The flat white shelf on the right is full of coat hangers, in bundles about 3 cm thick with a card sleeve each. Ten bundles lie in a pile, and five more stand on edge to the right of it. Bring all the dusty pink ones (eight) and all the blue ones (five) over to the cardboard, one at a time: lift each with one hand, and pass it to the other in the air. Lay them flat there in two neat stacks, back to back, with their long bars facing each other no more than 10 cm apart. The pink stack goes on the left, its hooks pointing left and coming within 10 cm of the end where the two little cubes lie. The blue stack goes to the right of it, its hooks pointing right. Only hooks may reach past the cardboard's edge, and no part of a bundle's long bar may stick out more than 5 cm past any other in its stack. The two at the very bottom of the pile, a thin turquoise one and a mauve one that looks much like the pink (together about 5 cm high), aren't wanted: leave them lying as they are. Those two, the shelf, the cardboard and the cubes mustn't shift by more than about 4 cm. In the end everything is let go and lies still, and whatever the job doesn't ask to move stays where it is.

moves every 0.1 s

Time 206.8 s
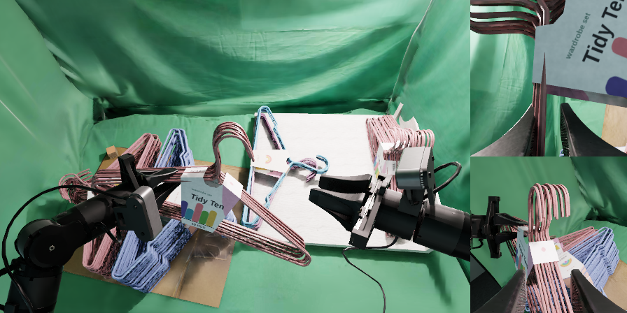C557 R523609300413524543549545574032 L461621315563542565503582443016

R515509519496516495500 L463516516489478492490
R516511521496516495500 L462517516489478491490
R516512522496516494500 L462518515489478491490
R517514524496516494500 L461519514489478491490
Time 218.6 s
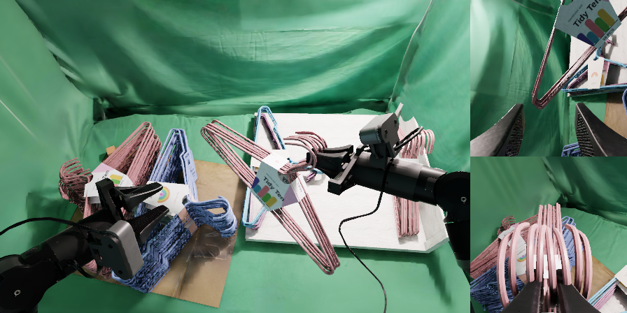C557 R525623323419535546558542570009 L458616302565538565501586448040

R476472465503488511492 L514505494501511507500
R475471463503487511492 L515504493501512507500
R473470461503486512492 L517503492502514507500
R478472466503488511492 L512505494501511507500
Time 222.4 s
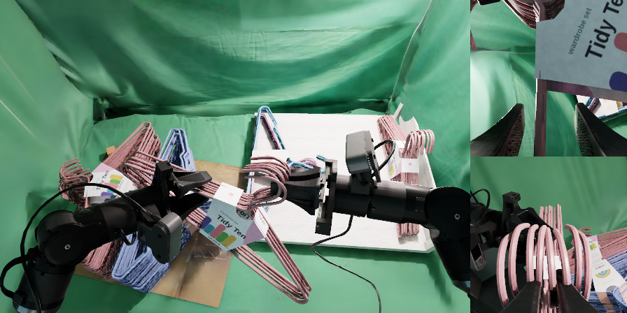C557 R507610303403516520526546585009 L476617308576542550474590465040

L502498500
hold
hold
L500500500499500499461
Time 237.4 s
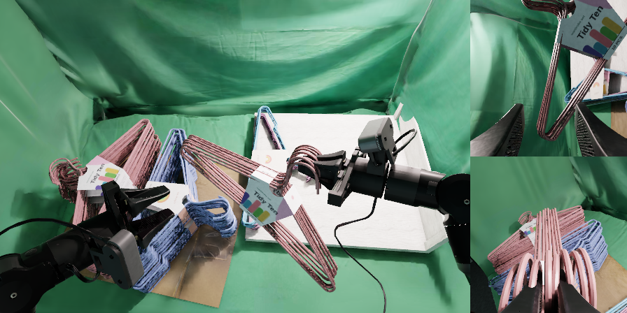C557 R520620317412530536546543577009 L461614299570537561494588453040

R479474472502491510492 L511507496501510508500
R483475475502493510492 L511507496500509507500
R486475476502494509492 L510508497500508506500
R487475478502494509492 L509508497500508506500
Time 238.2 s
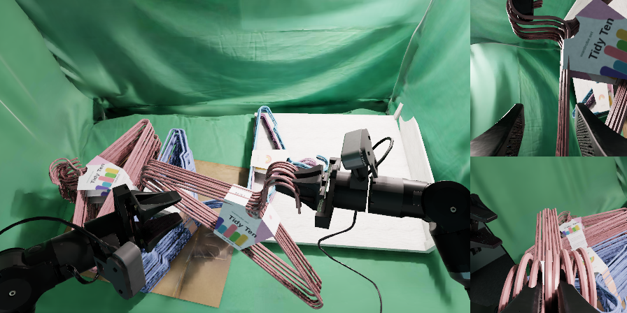C557 R509616307405523522531545584009 L466612296576537553483591461040

R496478488501499508492 L505510501498504505500
R496479488501499508492 L505510500498504505500
R496478489501499508492 L505510500498504505500
R499479491501499508492 L503510502498503505500
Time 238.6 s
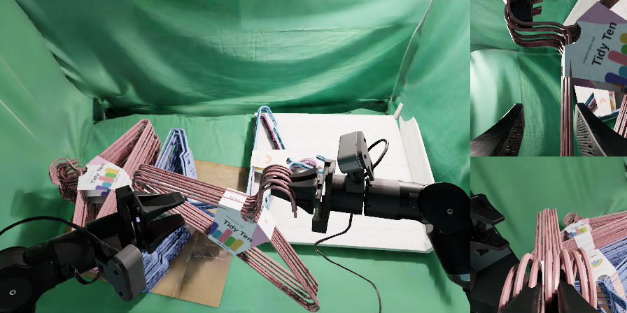C557 R507615305404522520528545585009 L467611295578537551482591462040

R501480493501500507492 L502511503498502505500
R502481494501501507492 L501511503498502505500
R502482494500501506492 L501511503497501505500
R502482494500501506492 L500512503497501505500
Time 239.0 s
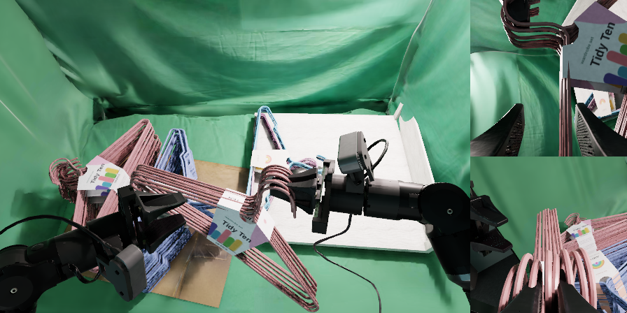C557 R507614304404521519527545585009 L468612295578538550480590462040

R502482494500501506492 L500510503498501504500
R502484495500501506492 L500506502
R502487496500501504492 L500504501
R501493499 L500502501
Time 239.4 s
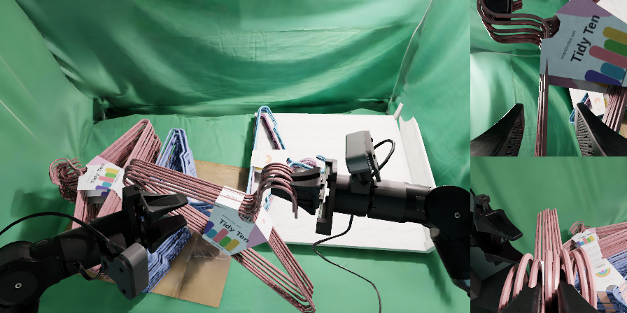C557 R507610303403516520525546585009 L468613296577541549477589462040

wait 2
R500502501
hold
L505504512
L510508523501500499500
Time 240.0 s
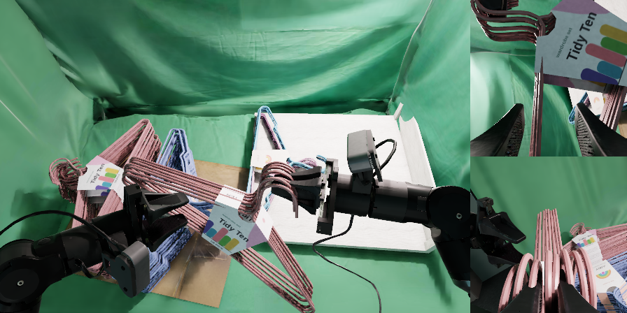C557 R507609303403516520525546585009 L468615297577542549476589461040

L518510527
L525509526503500497500
L523505517503500497500
L518503511502499498500
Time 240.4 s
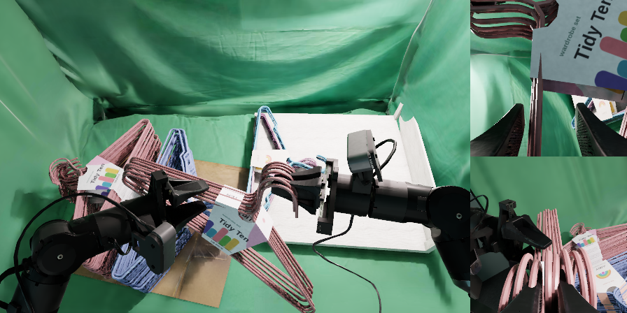C557 R507609303403516520525546585009 L476619305577541548476590463040

L510500506
L505499503
L502498501
L502497501
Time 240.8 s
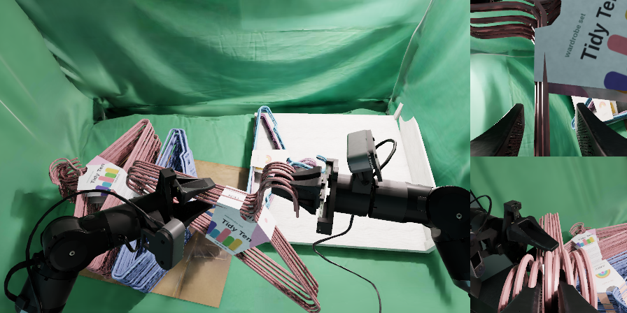C557 R507610303403516520525546585009 L477620306577542548475589463040

L502498501
L502498501
L501498501
hold
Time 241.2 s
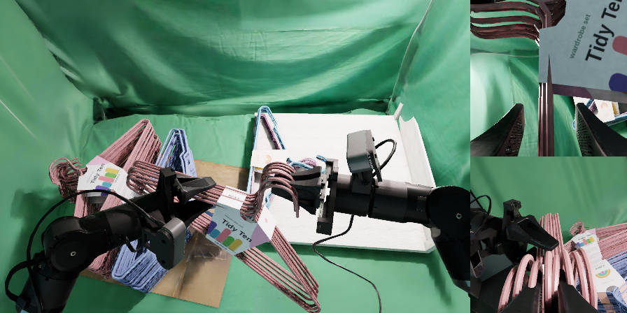C557 R507610303403516520525546585009 L478619306577541549477590463040

L500499500500499499460
L500500500500499499460
L500500500500500500476
R499501499 L500497499501500499486
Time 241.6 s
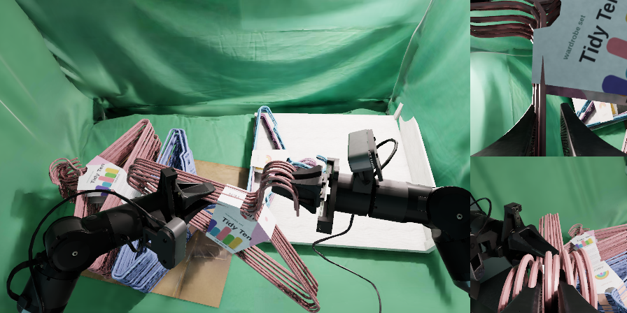C557 R507609303404515521526546585009 L478620306577541549477589462016

L500497499501500499486
L500497500501500499486
L500497500
L500497500
R499501499500499500538 L500498500
R499501499500499500538 L500498500
R499502500501499499528 L500497500
R500508502501500497508 L499492499
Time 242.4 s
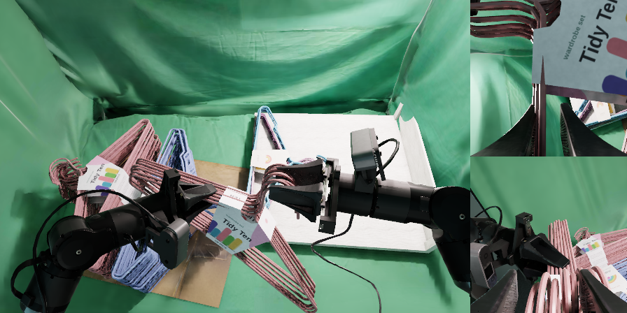C557 R507607302403512520523548585046 L478622306576543548475589462016

R500509503501500497500 L499491499
R500508502501500497500 L499492499
R500508502 L499492499
R509508501 L499492499
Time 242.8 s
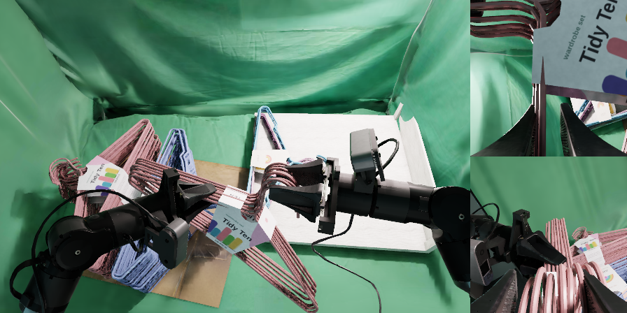C557 R507608303403513520524546585046 L478621306577542549475589462016

R517507499500500497500 L499492498
R529503495501505500500 L494495501499496497490
R537497490502509504500 L488498504496494496490
R528493489502508505500 L477501509493488495490
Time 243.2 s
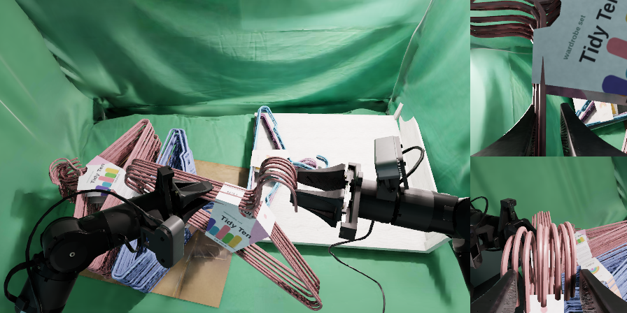C557 R517610302405514527531545584046 L476619307576540551481589459016

R516491491501504504500 L469503514491483494490
R508491493501502504500 L466506514489481492490
R506491495500502503500 L465509514488480492490
R506491494500502504500 L464510514487480492490
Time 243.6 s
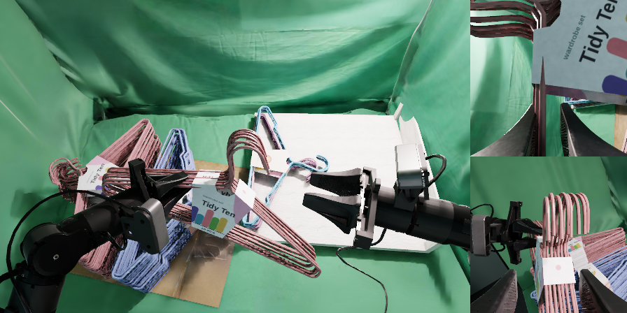C557 R520608300405511531532544584046 L465618312567539563499586448016

R507490494500503504500 L465510514487480492490
R507490494500503504500 L464512513487480492490
R507491495500503503500 L464513512487480492490
R507493497499503503500 L464515511487480492490
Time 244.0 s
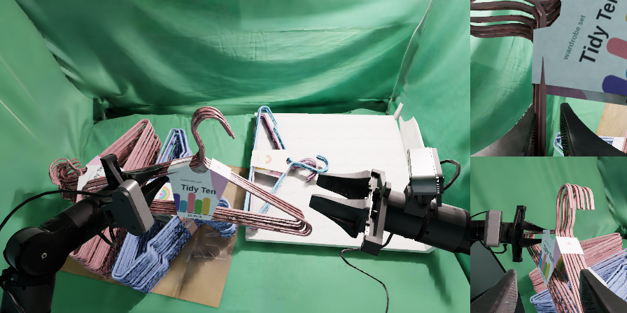C557 R522605298406509534534544583046 L454620317555541573521578441016

R507494498499503504500 L464516511487480492490
R507495497499503504500 L464517510487480491490
R507496498499503504500 L464517510487480491490
R507497499499503503500 L464518510487480491490
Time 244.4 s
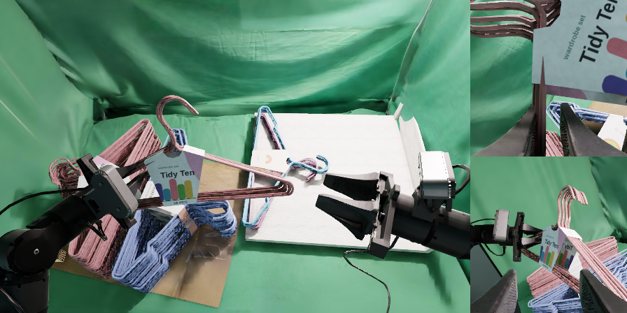C557 R524604298408507537537544582046 L442622320542544579542568440016

R507497499499503503500 L463518509487480490490
R506497499499503503500 L462520510487480490490
R506497498499503504500 L462520511487480490490
R506497498499503504500 L462521511487480490490
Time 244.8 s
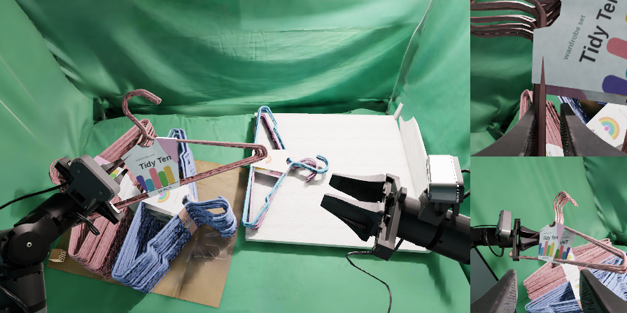C557 R526604297409506541539544581046 L430626324528550582562556445016

R507497499500503504500 L461521510487480490490
R507497500500504504500 L460519509488480489490
R507496500500504503500 L459518508489480489490
R506496500500504503500 L459518507489480489490
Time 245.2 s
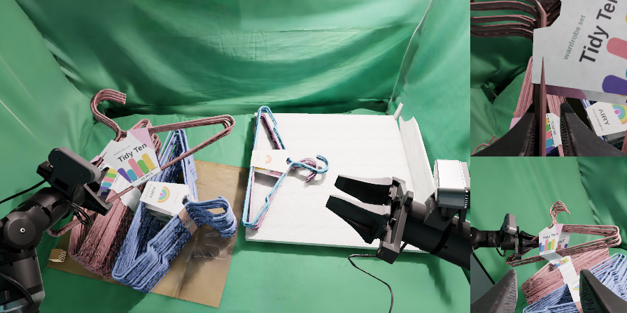C557 R528604297410504543541545580046 L419630327517556581578543454016

R507496501500504504500 L459518506489480489490
R507496501500504504500 L459519504489479489490
R507496502500504504500 L458520503489479489490
R507496501500504504500 L459522502489479489490
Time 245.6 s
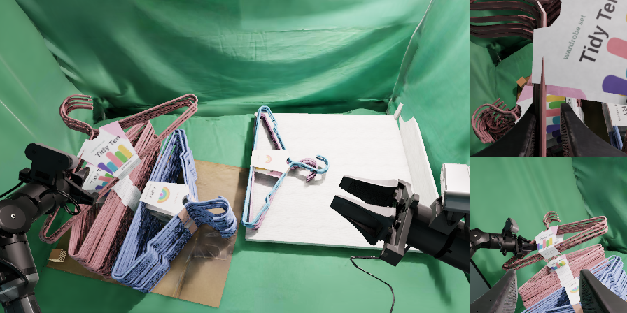C557 R529604297412503547543545578046 L405636329504563577592528473016

R507496501500504504500 L459523502490479489490
R507496502501505504500 L461524500490480489490
R507497502501505504500 L464524499490480489490
R506497502500504503500 L476518498492487492490
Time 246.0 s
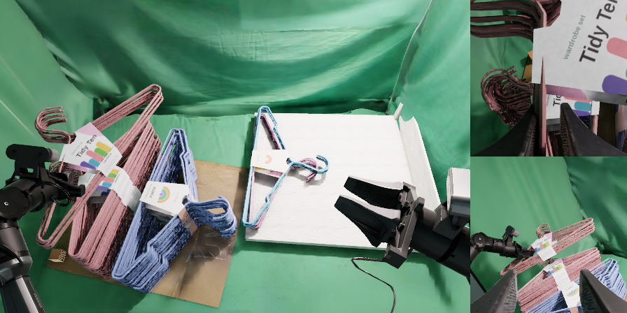C557 R531604296413501550545546577046 L393642331495570571599515493016

R506496502500503503500 L482519497493488492490
R505496502500503503500 L485519496493489493490
R505497501500503503500 L485520496493489492490
R503497501500502503500 L489516496494492495490
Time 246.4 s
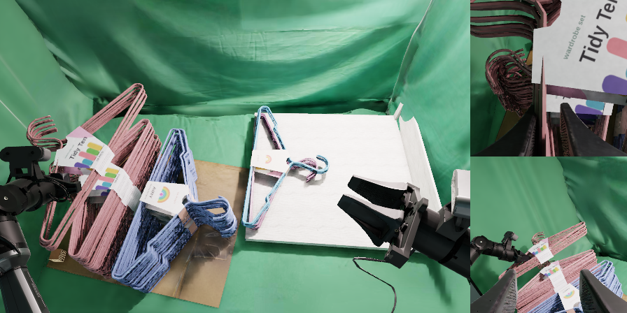C557 R532604297415500552546545576046 L388647331492574566600507505016

R504497501500502503500 L493516496494494495490
R504497502500502503500 L496515495494495496490
R504497502500502503500 L497516495494495495490
R503497501500502503500 L498517495494496495490
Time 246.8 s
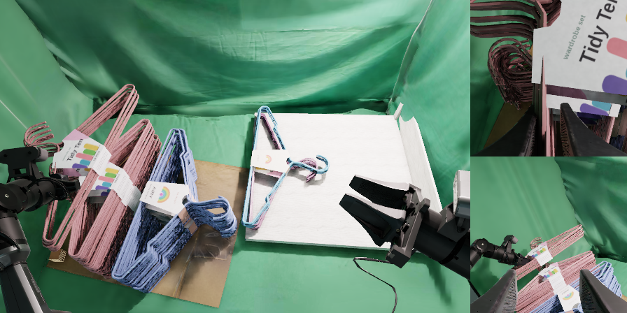C557 R533604297415500553547546575046 L386649331491576564599502511016

R503496501501502503500 L498518495494496496490
R503496501501502503500 L498518494493497496490
R503496501501502503500 L498517494493496496490
R503497501 L499514495494498497490
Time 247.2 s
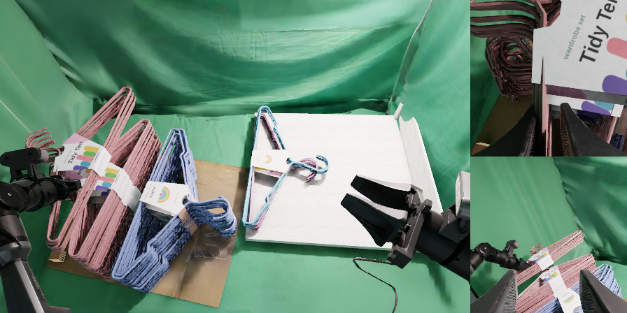C557 R533604297416498554547547575046 L386652331492579561599498516016

R502498501 L500511495495499498490
L501509495496500499490
L501508494496501500490
L501508494497501500490
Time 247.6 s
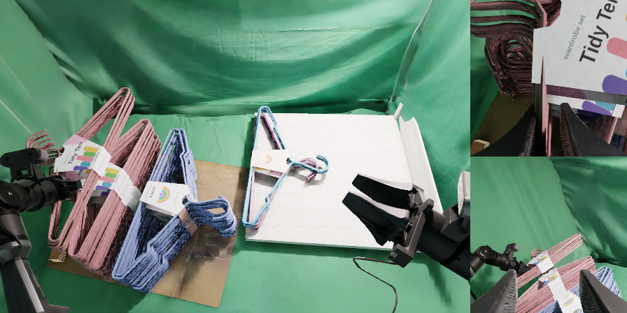C557 R534603297416497555547547575046 L386653331492580560598497517016

L501507495497501500490
L500505495497501500490
L500502496
L500501498
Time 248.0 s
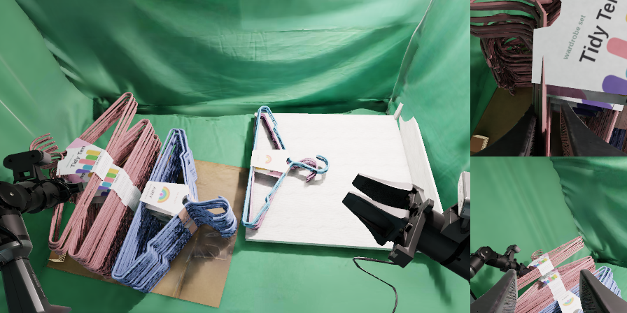C557 R534603297416497555547547575046 L386655330493581558599497516016

hold
hold
hold
L499512500
L499524500
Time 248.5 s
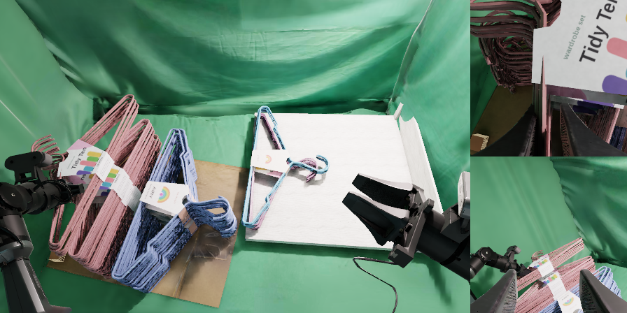C557 R534603297416497555547547575046 L386657330493582557599497516016

L498532502501499501490
L498532504
L498522505503499501490
L498513504503499501490
